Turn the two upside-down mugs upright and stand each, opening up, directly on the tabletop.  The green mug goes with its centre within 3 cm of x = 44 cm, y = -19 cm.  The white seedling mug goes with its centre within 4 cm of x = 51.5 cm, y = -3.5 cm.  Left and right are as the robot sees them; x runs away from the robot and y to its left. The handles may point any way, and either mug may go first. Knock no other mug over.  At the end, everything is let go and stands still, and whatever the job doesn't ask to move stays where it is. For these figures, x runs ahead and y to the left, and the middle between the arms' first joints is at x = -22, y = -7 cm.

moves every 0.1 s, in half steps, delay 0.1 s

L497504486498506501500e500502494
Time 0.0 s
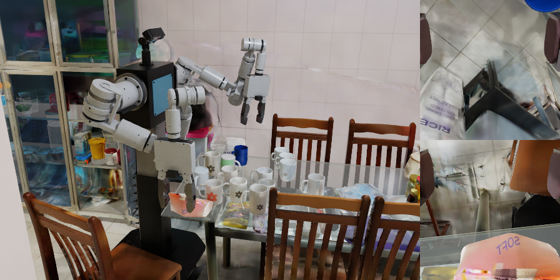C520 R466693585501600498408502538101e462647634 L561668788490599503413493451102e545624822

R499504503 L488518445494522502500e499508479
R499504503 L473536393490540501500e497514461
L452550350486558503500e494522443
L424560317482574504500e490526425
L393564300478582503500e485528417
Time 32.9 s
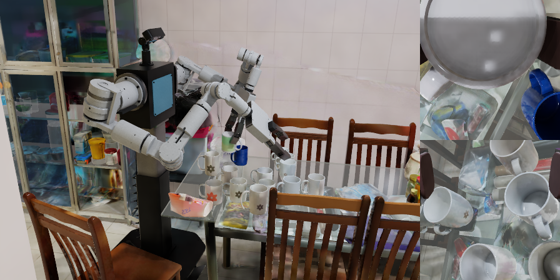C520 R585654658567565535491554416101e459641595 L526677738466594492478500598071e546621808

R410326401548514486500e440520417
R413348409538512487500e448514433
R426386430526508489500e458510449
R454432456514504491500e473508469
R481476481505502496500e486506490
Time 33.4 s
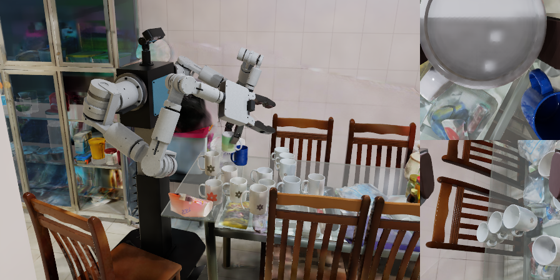C520 R564616638577542548492581442101e446644577 L526677738466594492478500598071e546621808

R496498495
hold
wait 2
L499500496500498500490e499500498
L493496485499492504490e499502498
L488492470497482511490e499506496
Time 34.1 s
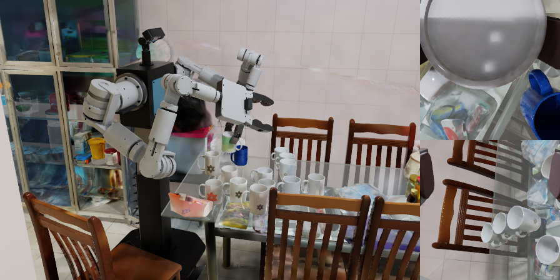C520 R562614637578541548492582444101e445645576 L526676737465593492475499597071e546622807

L485488456498474518490e496508495
L481482443498466524490e496510493
L479474431499460530490e495512491
L480466420499454534490e494512489
L482456409501448540490e492516490
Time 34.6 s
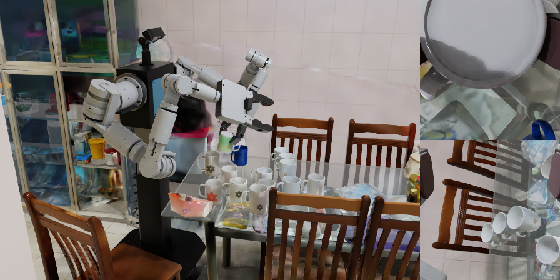C520 R562614637578541548492582444101e445645576 L521671723452585478448493585071e545624806

L489448405503446547490e492516488
L498440399503446554490e491518486
L507432396505444559490e489520487
L519424394509442564490e489520485
L533422398511444570490e489520485
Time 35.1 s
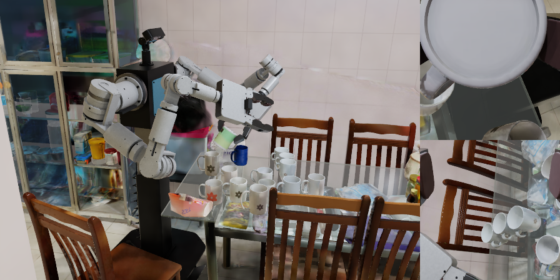C520 R562614637578541548492582444101e445645576 L521656697435558451424457549071e542628803

L547420402511448577490e488520483
L562422409512452580490e487518481
L576426418513456582490e487518481
L587434425513460584490e486520484
L596444434512464585490e486520484
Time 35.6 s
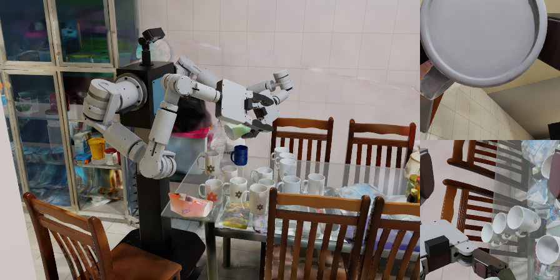C520 R562614637578541548492582444101e445645576 L537636672437517424462408510071e539634799

L600456445509470583490e487520485
L604470457508474582490e487516485
L602482464510478579490e487516485
L595494470506482574490e487514487
L587502477503486566490e489510487
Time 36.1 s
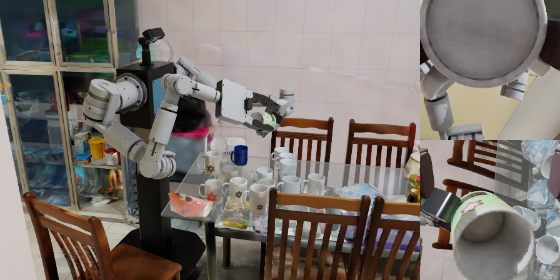C520 R562614637578541548492582444101e445645576 L565626658462482409542409500071e535639795

L579510484503490560490e491508486
L566510488502492550490e490508491
L549512490501494540490e491512497
L536512494499496530490e493512498
L520508497499498517490e494510500
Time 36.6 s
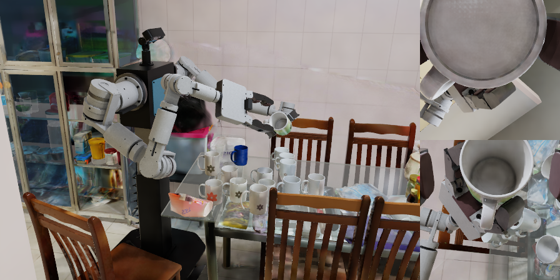C520 R562614637578541548492582444101e445645576 L581631655479471407577436503071e534641793

L508500499e495512504
Le496512506
Le496514506
Le496514508
Le496514508
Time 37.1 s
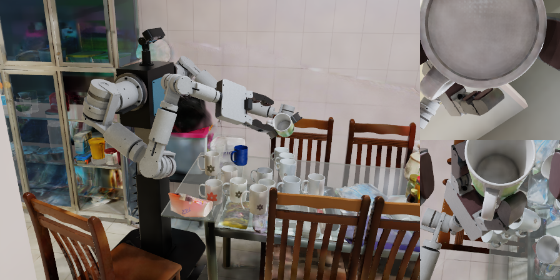C520 R562614637578541548492582444101e445645576 L583631655481470407579438503071e533640792

Le496514506
Le496514506
Le496514508
Le496514508
Le494514506
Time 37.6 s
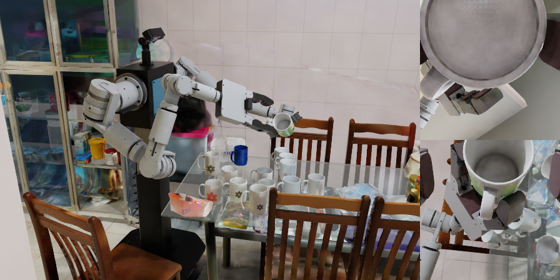C520 R562614637578541548492582444101e445645576 L583631655481470407579438503071e533640792

Le494514506
Le496514508
Le496514508
Le494514506
Le494514506
